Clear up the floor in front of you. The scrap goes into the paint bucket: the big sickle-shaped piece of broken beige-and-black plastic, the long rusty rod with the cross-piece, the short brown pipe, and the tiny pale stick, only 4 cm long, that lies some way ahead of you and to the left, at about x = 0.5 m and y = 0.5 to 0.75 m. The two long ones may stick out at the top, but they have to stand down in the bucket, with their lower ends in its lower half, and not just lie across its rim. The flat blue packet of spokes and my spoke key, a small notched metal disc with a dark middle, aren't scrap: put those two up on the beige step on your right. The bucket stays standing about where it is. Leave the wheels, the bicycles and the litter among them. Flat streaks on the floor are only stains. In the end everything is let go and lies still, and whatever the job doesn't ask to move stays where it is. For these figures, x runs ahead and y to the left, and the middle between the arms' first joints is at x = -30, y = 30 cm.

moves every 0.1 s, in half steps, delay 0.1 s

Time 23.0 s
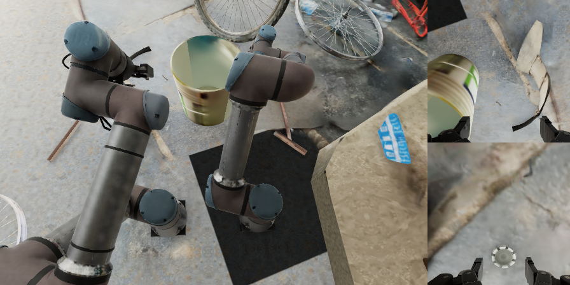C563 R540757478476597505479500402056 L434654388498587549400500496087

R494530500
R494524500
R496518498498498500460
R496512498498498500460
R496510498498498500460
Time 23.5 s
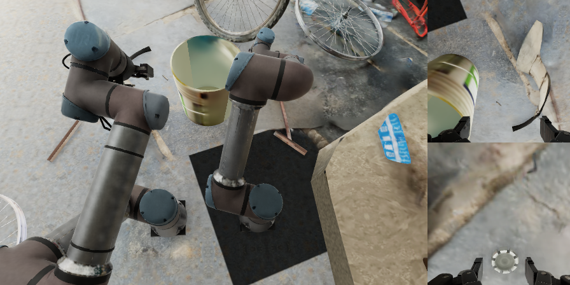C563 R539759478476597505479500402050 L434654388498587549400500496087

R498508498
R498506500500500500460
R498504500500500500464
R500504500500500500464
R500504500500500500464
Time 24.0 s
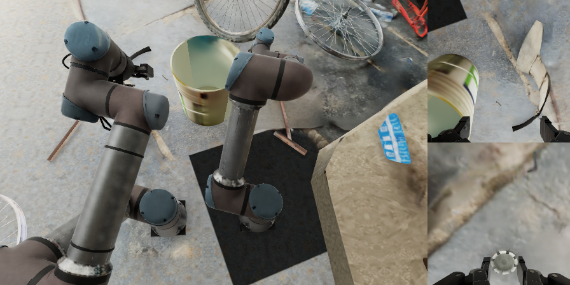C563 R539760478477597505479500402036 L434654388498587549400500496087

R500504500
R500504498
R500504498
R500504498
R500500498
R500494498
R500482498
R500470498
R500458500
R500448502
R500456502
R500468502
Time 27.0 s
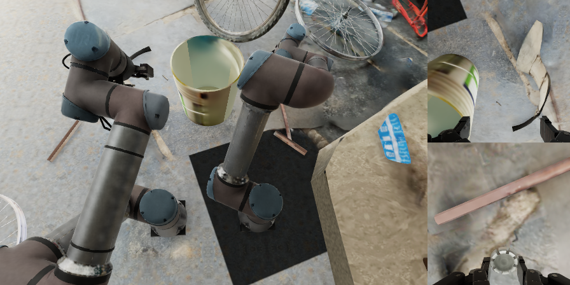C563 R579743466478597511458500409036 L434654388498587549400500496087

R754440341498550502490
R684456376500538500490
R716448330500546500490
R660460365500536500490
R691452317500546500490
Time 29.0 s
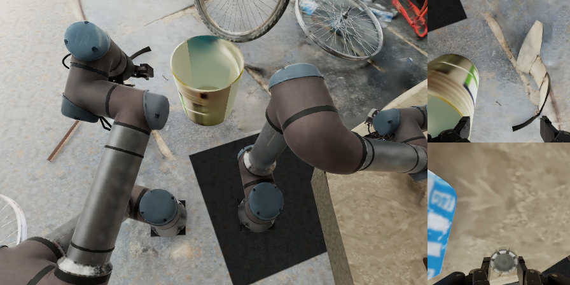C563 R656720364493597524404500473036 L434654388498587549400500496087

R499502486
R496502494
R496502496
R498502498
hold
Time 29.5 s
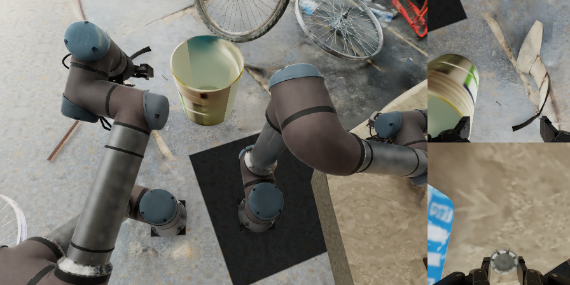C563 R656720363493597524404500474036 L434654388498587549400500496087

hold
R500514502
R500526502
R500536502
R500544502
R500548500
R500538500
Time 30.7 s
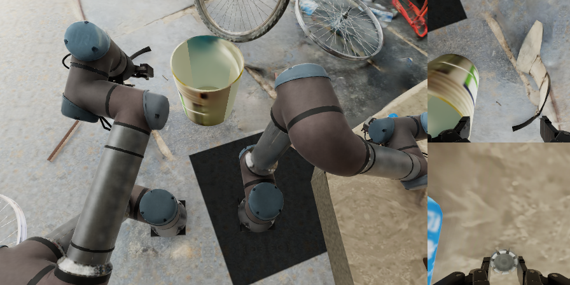C563 R655729362493597524404500473036 L434654388498587549400500496087

R502506502500500498515
R500502502500500500515
R500500502500500500515
R500486502500500500514
R500474500
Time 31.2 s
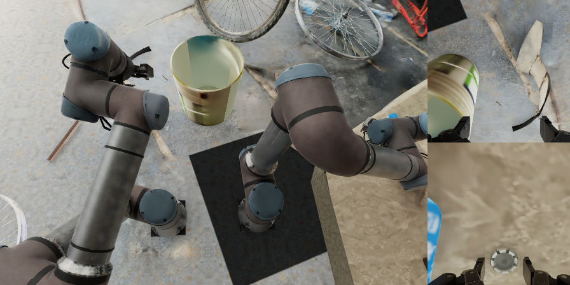C563 R655729363493597524404500473051 L434654388498587549400500496087

R502462500
R504452500
R504450500
R502448500
R502446500
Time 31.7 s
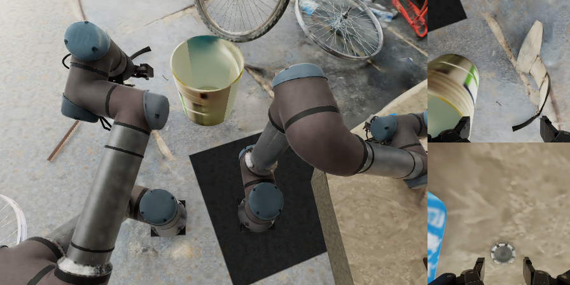C563 R655723363493597524404499473051 L434654388498587549400500496087

R502454500
R502466500
R502478500
R502486500
R502490500
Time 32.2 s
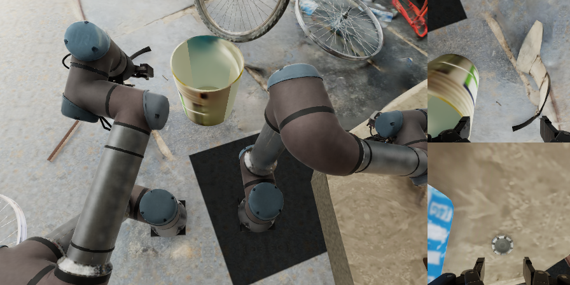C563 R655718363493597524404500473051 L434654388498587549400500496087

R502494500
hold
hold
hold
hold
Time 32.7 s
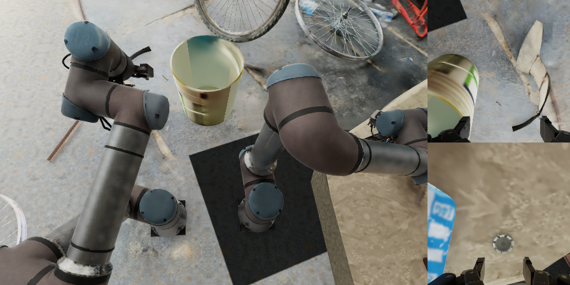C563 R656718363494597524404500473051 L434654388498587549400500496087

hold
L502500504
L505498512496498498500
L511496527492496496500
L518494547486492491500
L523496567480488489500
L528498591477484485500
L533506614471478481500
L536516638467474478500
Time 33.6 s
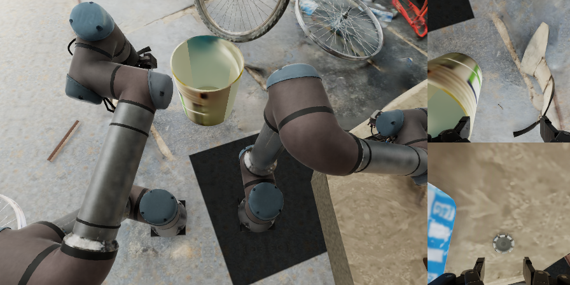C563 R656718363494597524404500473051 L438653399501592540401505489087

L535530658461470476500
L532548678457468474500
L527570693455464472500
L523596707451460470500
L514622715449456470500
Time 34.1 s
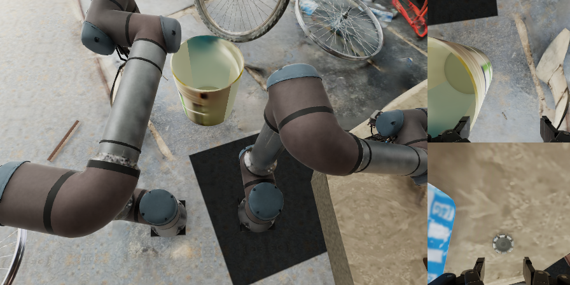C563 R656718363493597524404500473051 L443661426509598519406514470087

L504648718447454470500
L498624666461464476500
L491642662459462476500
L483664657459460476500
L475694663455456474500
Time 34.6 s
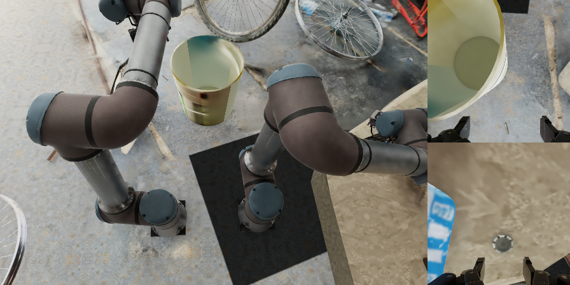C563 R656718363493597524404500473051 L443682453520598499416517448087

L478660627463464478500
L470678623463462478500
L465692615461462478500
L459714612459458478500
L455730604457458478500
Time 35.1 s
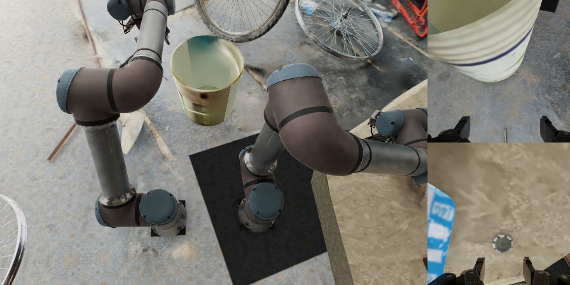C563 R656718363493597524404500473051 L439710473533593485431513429087

L465680574467466482500
L463678560469468485500
L464670548471470485500
L464668540471470485500
L466658534473472487500
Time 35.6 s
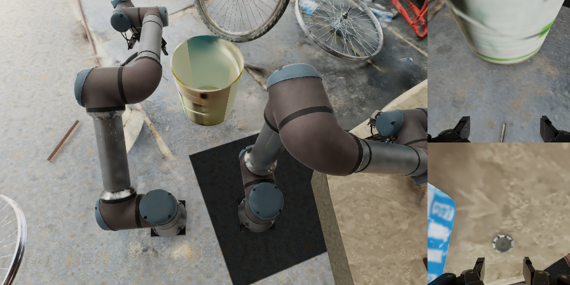C563 R656718363493597524404500473051 L433737482545586476445505416087

L471636525476478489500
L479602517482484491500
L486568509490490494500
L492540506494494496500
L496522502
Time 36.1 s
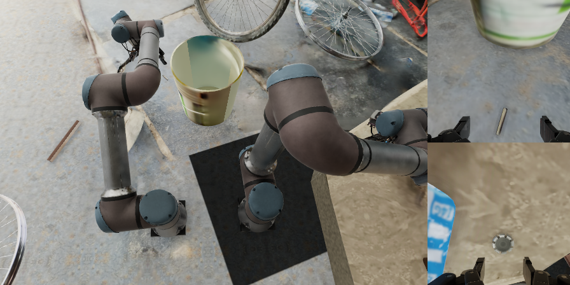C563 R656718363493597524404500473051 L430751485550582473452500412087

L498510500
L498506500
hold
hold
hold
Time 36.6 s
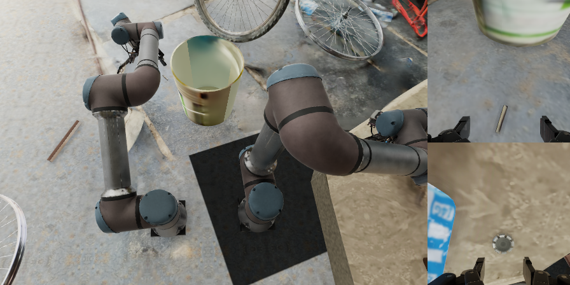C563 R656718363493597524404500473051 L430752485551582473453500412087

hold
hold
hold
L506510500500502502460
L512520501500504502460
L512520501500504502460
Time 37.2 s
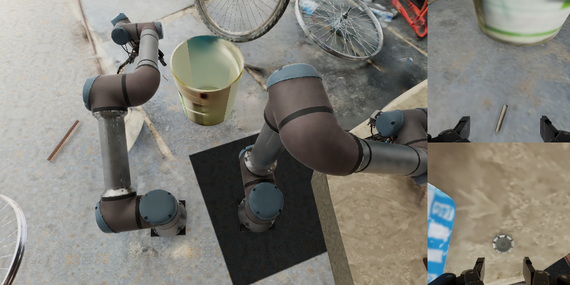C563 R656718363493597524404500473051 L430753485551582473453500412083

L518526497
L518528493500502500470
L520530491500502500484
L518524493
L516520493
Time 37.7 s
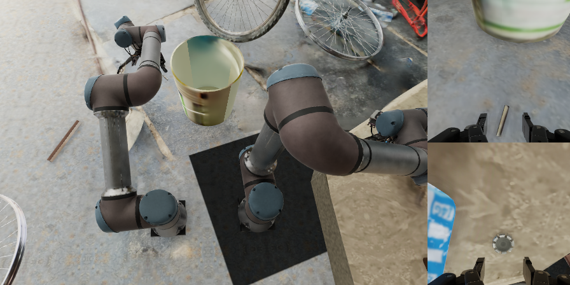C563 R656718363493597524404500473051 L432758484550582472452499413047

L516516495
L514512495
L512508497
L508504498502500500460
L506500498502500500460
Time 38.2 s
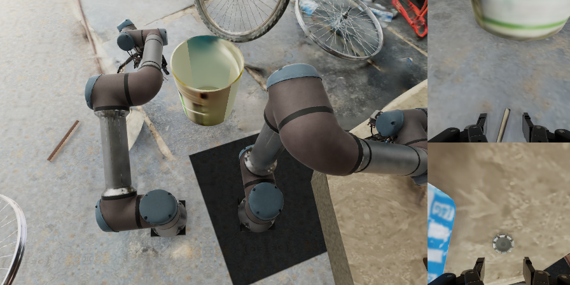C563 R656718363493597524404500473051 L434760483550582472451499413048

L504498500500500500460
L504496500
L502498498500500500461
L500494498500502500475
L500488500500502500490
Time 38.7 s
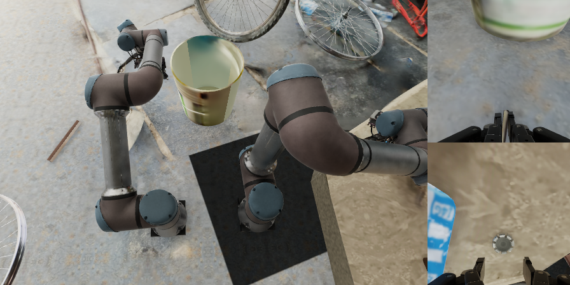C563 R656718363493597524404500473051 L434760483550582472452499412008

L500488500502502500492
L500490500502500500493
L500492500502500500493
L500492502502500500493
L500494502
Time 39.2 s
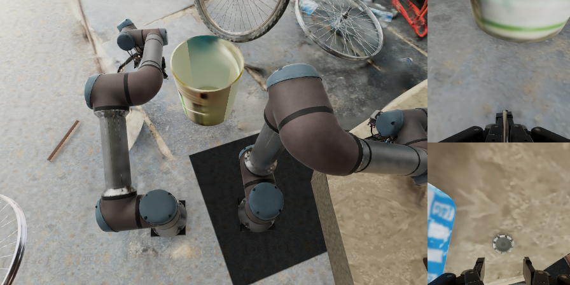C563 R656718363493597524404500473051 L434759483550582472451500413007

L500496502
L500496502
hold
L500492500
L500488500
L500478500
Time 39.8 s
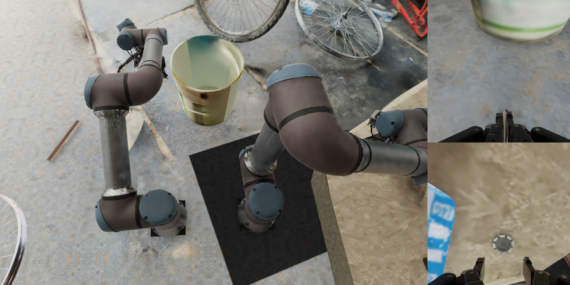C563 R656718363493597524404500473051 L434758483550582472451500413006

L500470498
L500460500
L500456500
L500462500
L500474500
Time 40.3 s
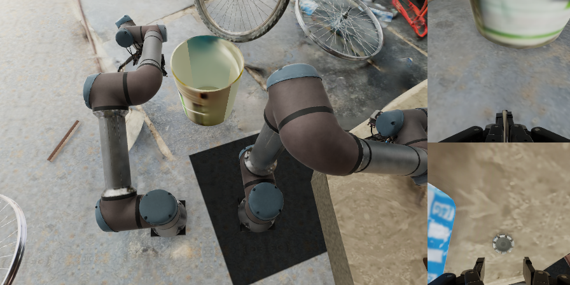C563 R656718363493597524404500473051 L434753483550582472451500413006

L500484500
L500492500
hold
hold
hold
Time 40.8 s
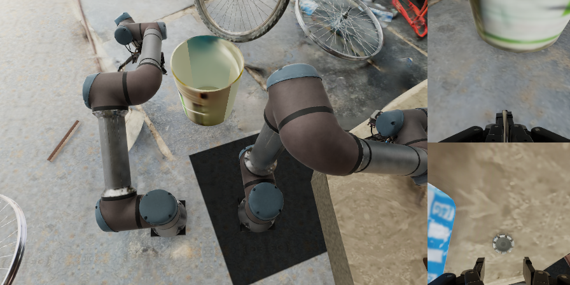C563 R656718363493597524404500473051 L434751483550582472451500413006

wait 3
L504486498
L512442493504502500493
L525378483510504500493
L542306464518506501493
L555242440526510501493
L547284446522508501493
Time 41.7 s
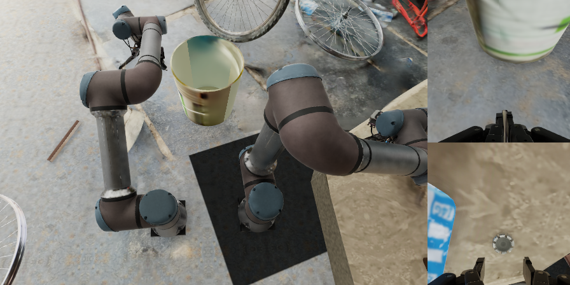C563 R656718363493597524404500473051 L438730480549584476449506414006

L554256422526510501493
L559240397528510501493
L548292410522508501493
L553276386526510501493
L552280368526510501493
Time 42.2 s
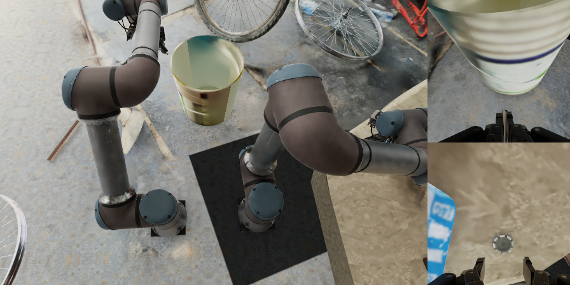C563 R656718363493597524404500473051 L446695467548587486445517418006

L541330392520508501493
L539334382520508499493
L535360389518506499493
L528388405516506499493
L521422431510504500493
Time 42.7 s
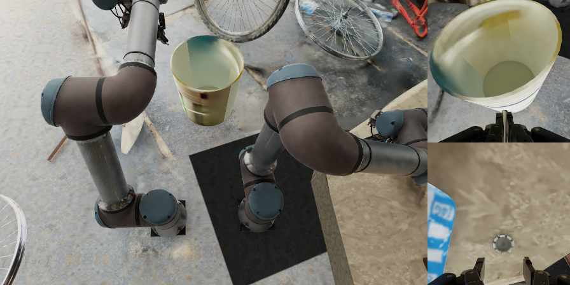C563 R656718363493597524404500473051 L452670450548588493442525422006

L514454457506502500493
L507478478
L503490488
L502498494
hold
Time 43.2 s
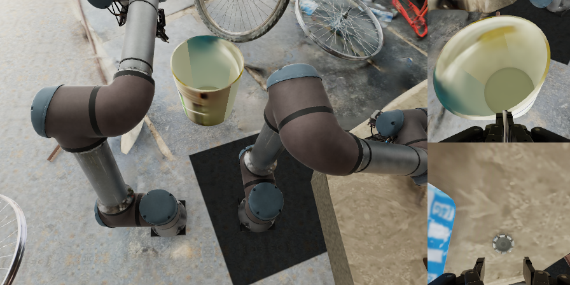C563 R656718363493597524404500473051 L453666447547588495442527423006

hold
hold
L520516495502512502493
L571554477504540508493
L635604446505578516493
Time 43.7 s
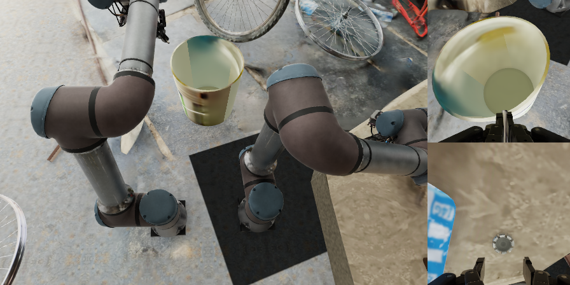C563 R656718363493597524404500473051 L454667446547588493440526425006

L690652411507616520493
L664632419505602518493
L673646394505618518493
L659638387503616516493
L633620396503604514493
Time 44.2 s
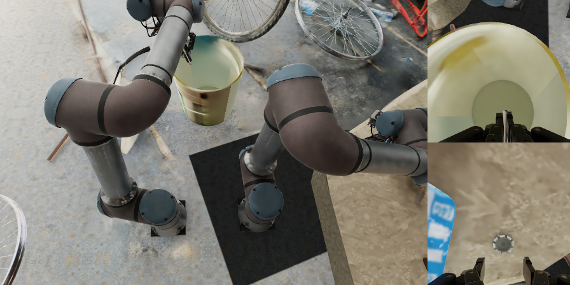C563 R656718363493597524404500473051 L482689432527593474406520473006

L594586420502576510493
L556554451500548506493
L529528473500526502493
L513512489500512502493
L506506494
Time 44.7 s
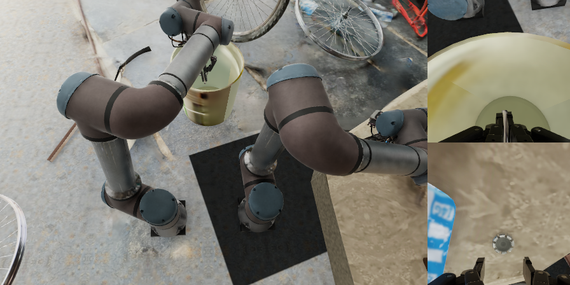C563 R656718363493597524404500473051 L491698424516593468401516499006

hold
hold
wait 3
L496522504498506498493
L490584508496520498493
L480666505490542498493
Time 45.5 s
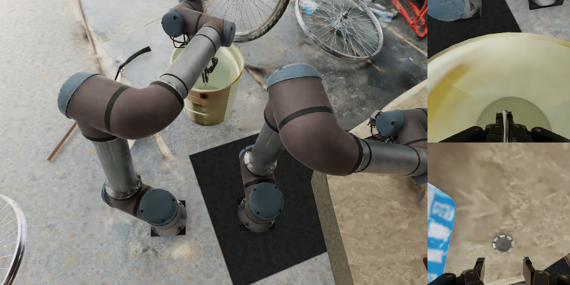C563 R656718363493597524404500473051 L491699424515594468401516501006

L464746496484562497493
L468714493486554497493
L457740478482560495493
L454732464482560493493
L456702462482552493493
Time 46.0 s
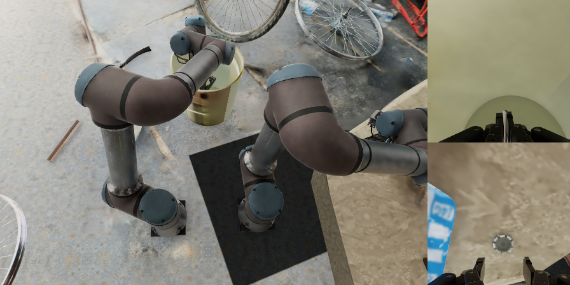C563 R656718363493597524404500473051 L487731423506591458406519528006

L465648468486538495493
L477594477492524498493
L487552487496512500493
L492526494498506500493
L496514496
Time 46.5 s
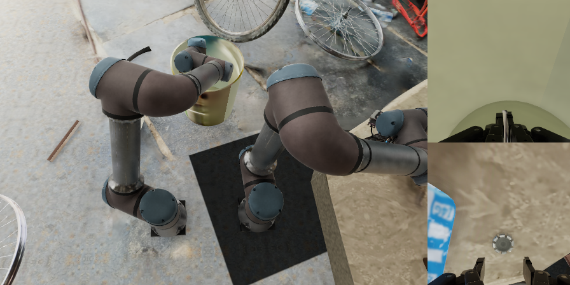C563 R656718363493597524404500473051 L483749419501588453412522541006

L498508498
L498504498
hold
hold
hold
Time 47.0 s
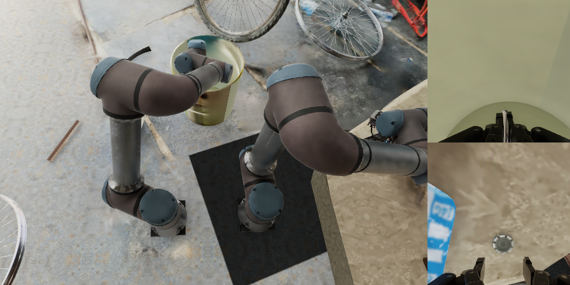C563 R656718363493597524404500473051 L483750419500588453412523542006

hold
L500498500500500500540
L500498502500500500540
L500496502500500500540
L500496502500500500540
L500492506500500500538
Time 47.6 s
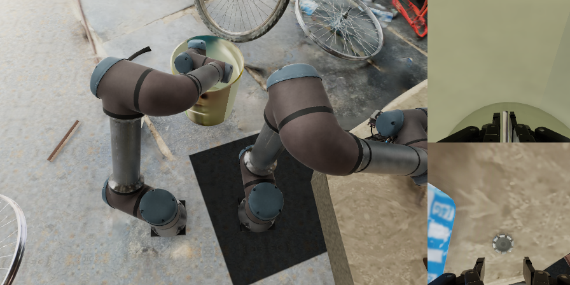C563 R656718363493597524404500473051 L483750419500588453412523542028

L500490506500500500524
L500490506500500500509
L500494504500500500505
L500496502
hold
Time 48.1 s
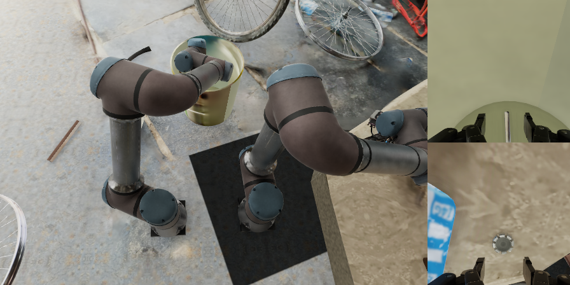C563 R656718363493597524404500473051 L483749420500588453412523542052

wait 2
L500476506504502498500
L499410520514506497500
L494312534528510495500
L486206535542516494500
L487240525538514494500
L474180505546518494500
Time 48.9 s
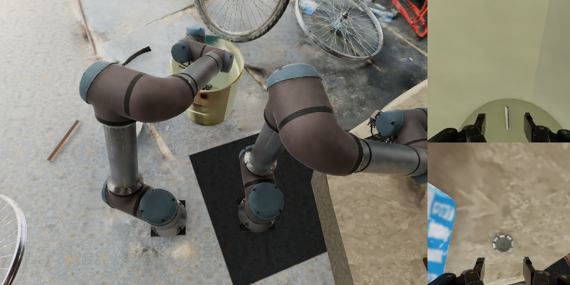C563 R656718363493597524404500473051 L482725424500593464414519548052

L476260493534514496500
L459210468542516496500
L467282468532512497500
L452246446538514496500
L445248429538514496500
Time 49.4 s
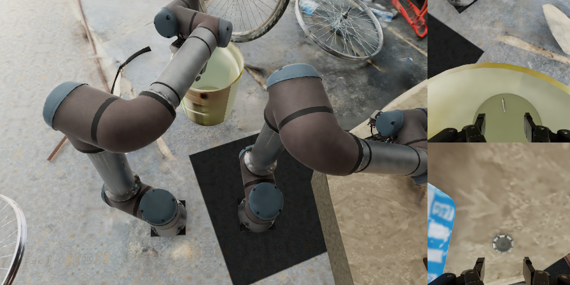C563 R656718363493597524404500473051 L477686422500598483419510557052

L455302440530510497500
L461338442524508497500
L474398461516506499500
L485440475510504500500
L493468486
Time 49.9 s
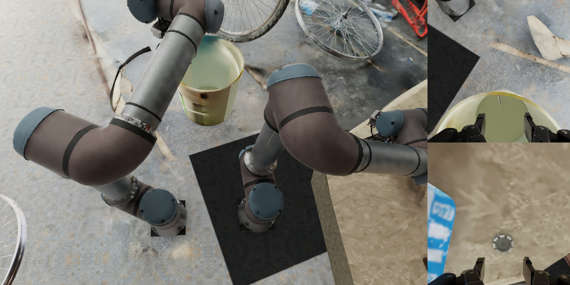C563 R656718363493597524404500473051 L471660413501600497422503562052

L496484494
L498492496
L500496498
hold
hold
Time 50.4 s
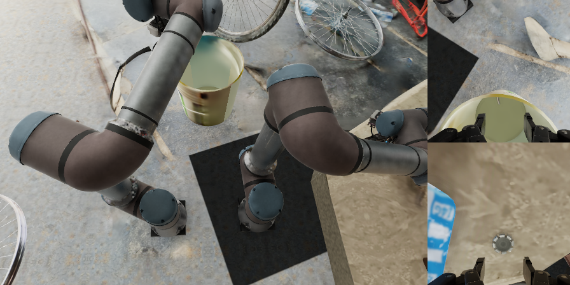C563 R656718363493597524404500473051 L470658413501600498422502563052

L490508510
L456532534498496504500
L405566568496490510500
L335612601491484518500
L258658619487480525500
L289638596487484521500
